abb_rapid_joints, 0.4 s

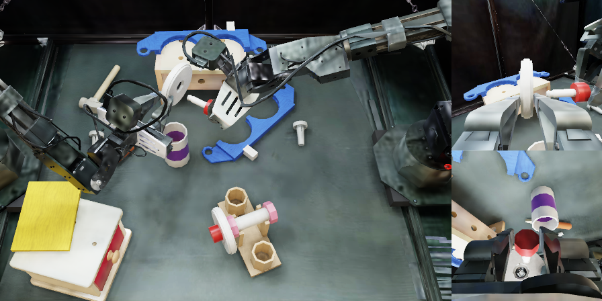R joints 1 1 17 -23 44 44, 42 -15 176, 26 47 -85, -87 49 0, 29. L joints -26 12 42 -85 -87 42, 60 86 194, 85 -53 0, -53 -85 -9, 16. Camera -500 -11 857, 55 -3 -84, -2 -100 2
T_ROB_R: MoveAbsJ [0.5,1.2,17.2,-22.6,44.3,43.8], vmax, fine, tool0;
T_ROB_R: g_MoveTo 29.0;
T_ROB_L: MoveAbsJ [-25.6,12.5,41.5,-85.2,-87.3,41.9], vmax, fine, tool0;
T_ROB_L: g_MoveTo 15.8;

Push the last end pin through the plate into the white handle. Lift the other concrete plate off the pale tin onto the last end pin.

T_ROB_R: MoveAbsJ [0.5,1.9,15.0,-23.8,44.7,45.2], vmax, fine, tool0;
T_ROB_R: g_MoveTo 16.1;
T_ROB_L: MoveAbsJ [-27.3,13.4,38.3,-89.8,-88.3,43.0], vmax, fine, tool0;
T_ROB_L: g_MoveTo 0.0;
